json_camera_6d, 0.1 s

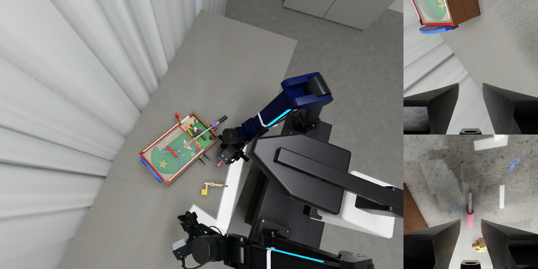R 117 105 932, -33 60 73, 74 65 -19, 29. L -70 305 688, -71 -10 70, 30 86 42, 30. Camera 962, 0 -28 -96
{"right": {"position": [0.117, 0.105, 0.932], "rotation": [0.582, -0.478, 0.658, 0.741, 0.645, -0.187], "gripper": 0.029}, "left": {"position": [-0.070, 0.305, 0.688], "rotation": [0.640, -0.506, 0.578, 0.295, 0.857, 0.423], "gripper": 0.030}}

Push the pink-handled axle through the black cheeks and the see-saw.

{"right": {"position": [0.108, 0.118, 0.945], "rotation": [0.575, -0.481, 0.662, 0.744, 0.644, -0.179], "gripper": 0.030}, "left": {"position": [-0.071, 0.305, 0.687], "rotation": [0.639, -0.500, 0.584, 0.289, 0.860, 0.421], "gripper": 0.030}}
